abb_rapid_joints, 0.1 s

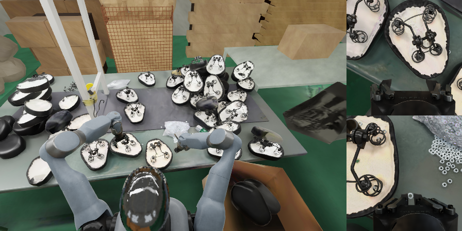R joints 56 68 -120 89 134 -26 8, 571 -138 90, 27 15 -95, 50 -87 1, 12. L joints 109 61 -57 -80 154 28 -58, 554 273 223, 4 3 -100, 57 -82 0, 75. Camera -128 -61 1224, 70 -4 -71, -3 -100 2
T_ROB_R: MoveAbsJ [56.3,67.8,-120.4,89.4,133.6,-26.2,7.8], vmax, fine, tool0;
T_ROB_R: g_MoveTo 12.5;
T_ROB_L: MoveAbsJ [109.1,61.3,-57.1,-80.0,153.8,28.5,-57.8], vmax, fine, tool0;
T_ROB_L: g_MoveTo 74.5;

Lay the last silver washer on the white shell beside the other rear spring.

T_ROB_R: MoveAbsJ [57.8,68.4,-118.8,95.3,138.9,-23.4,14.1], vmax, fine, tool0;
T_ROB_R: g_MoveTo 0.0;
T_ROB_L: g_MoveTo 75.2;
